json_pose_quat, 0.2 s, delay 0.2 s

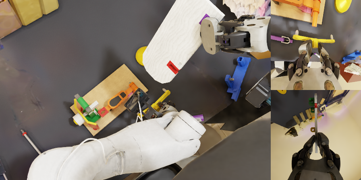R 330 -186 531, 66 44 -61, -11 85 51, 8. L 325 -123 66, 45 -12 -88, 25 -93 25, 18. Camera 208 46 1001, 22 -15 -96, -56 -83 0
{"right": {"position": [0.330, -0.186, 0.531], "rotation": [0.355, 0.046, 0.895, 0.265], "gripper": 0.008}, "left": {"position": [0.325, -0.123, 0.066], "rotation": [0.097, 0.958, 0.154, 0.222], "gripper": 0.018}}

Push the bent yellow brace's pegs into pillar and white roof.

{"right": {"position": [0.350, -0.167, 0.519], "rotation": [0.345, 0.034, 0.901, 0.262], "gripper": 0.000}, "left": {"position": [0.321, -0.095, 0.074], "rotation": [0.104, 0.955, 0.134, 0.245], "gripper": 0.000}}
